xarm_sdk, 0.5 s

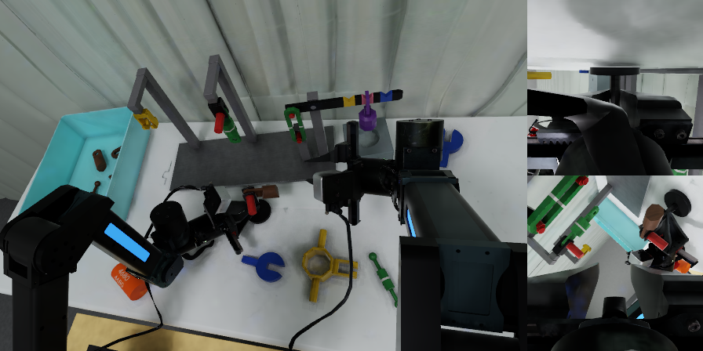R 463 -74 174, 19 94 -27, -73 -4 -68, 33. L 443 76 37, 64 -72 -28, 74 67 -3, 13. Camera 165 -189 705, 45 32 -84, 20 -95 -26
right.set_servo_cartesian([463.3, -73.9, 173.9, -111.3, 42.9, -26.3])
right.set_gripper_position(328)
left.set_servo_cartesian([442.9, 76.1, 36.6, -174.4, 73.9, 137.8])
left.set_gripper_position(127)

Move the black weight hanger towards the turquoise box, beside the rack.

right.set_servo_cartesian([463.3, -73.9, 173.6, -111.4, 43.0, -26.3])
right.set_gripper_position(339)
left.set_servo_cartesian([447.1, 99.1, 56.2, -179.8, 77.4, 153.9])
left.set_gripper_position(0)
